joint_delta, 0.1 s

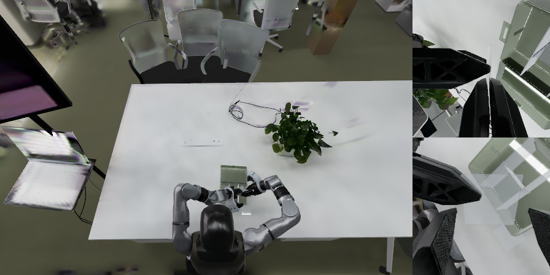R joints -89 -81 91 10 81 46 60, 259 -160 143, -2 68 -73, 64 -55 -53, 64. L joints -123 24 -114 -20 -19 26 -3, 255 -133 151, 34 -69 -64, -2 68 -73, 1. Camera -89 29 1192, 55 1 -83, 0 -100 -2

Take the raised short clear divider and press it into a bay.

R482482505515467503550501 L500501500503500500501499
